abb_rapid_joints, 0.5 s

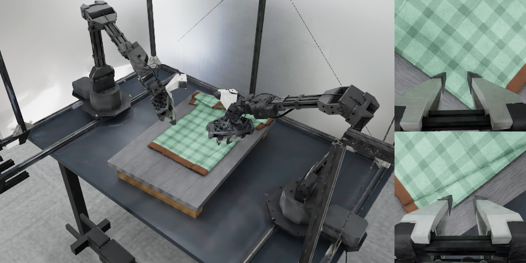R joints 3 -19 42 -12 44 47, 5 -153 153, 10 37 -92, 83 -54 -13, 27. L joints -10 1 23 25 50 -70, -13 66 147, 24 -35 -91, -71 -70 9, 28. Camera -827 -729 989, 60 50 -62, 64 -77 0
T_ROB_R: MoveAbsJ [3.4,-18.7,42.2,-11.9,44.4,47.1], vmax, fine, tool0;
T_ROB_R: g_MoveTo 27.2;
T_ROB_L: MoveAbsJ [-9.9,0.9,23.4,25.4,49.7,-70.1], vmax, fine, tool0;
T_ROB_L: g_MoveTo 27.8;

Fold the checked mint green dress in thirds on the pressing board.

T_ROB_R: MoveAbsJ [17.6,-19.3,46.7,-21.0,35.4,45.6], vmax, fine, tool0;
T_ROB_R: g_MoveTo 28.1;
T_ROB_L: MoveAbsJ [-17.4,5.0,21.0,30.8,41.3,-60.3], vmax, fine, tool0;
T_ROB_L: g_MoveTo 28.2;
